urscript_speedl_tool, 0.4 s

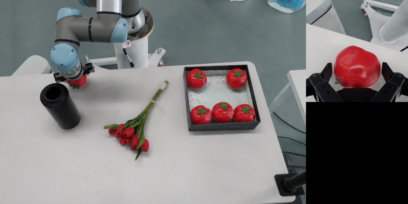R -300 924 613, -15 91 38, 93 0 37, 88. Camera 973, 1 88 47, 100 -1 0

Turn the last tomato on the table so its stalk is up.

speedl(in_tool([-0.008, 0.000, 0.020, 0.00, 0.00, 0.00]), a=5)
rq_move(0)
